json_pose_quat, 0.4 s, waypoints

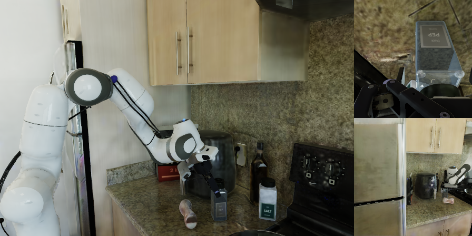R 634 -124 119, 36 -21 -91, 51 86 1, 89. Camera -46 -748 568, 60 79 -13, 79 -61 -2
{"arm": {"position": [0.634, -0.124, 0.119], "rotation": [0.207, 0.260, 0.942, -0.053], "gripper": 0.089}}

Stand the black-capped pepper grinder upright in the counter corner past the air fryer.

{"arm": {"position": [0.640, -0.127, 0.122], "rotation": [0.209, 0.260, 0.941, -0.058]}}
